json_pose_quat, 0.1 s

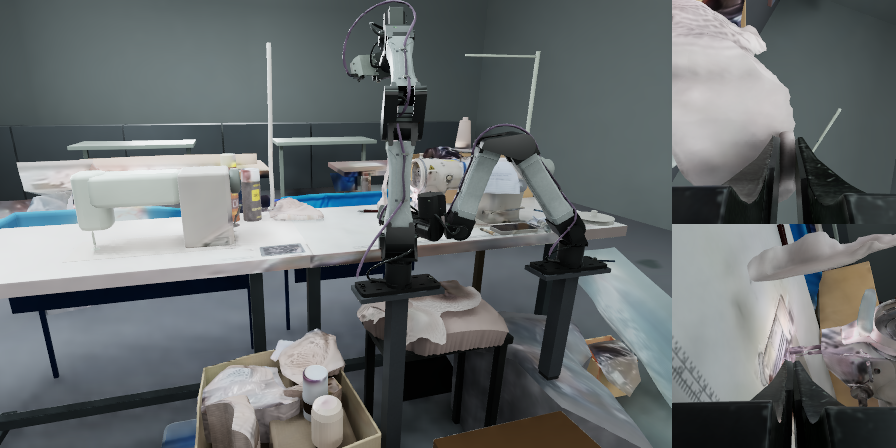R 299 107 83, 98 21 -7, 13 -30 95, 0. L 418 102 524, 93 -21 -31, 34 13 93, 9. Camera -827 626 438, 92 -25 -29, -26 -97 0
{"right": {"position": [0.299, 0.107, 0.083], "rotation": [0.338, 0.544, 0.487, 0.594], "gripper": 0.000}, "left": {"position": [0.418, 0.102, 0.524], "rotation": [0.495, 0.579, 0.566, 0.317], "gripper": 0.009}}

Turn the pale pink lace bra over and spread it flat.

{"right": {"position": [0.299, 0.107, 0.084]}, "left": {"gripper": 0.000}}
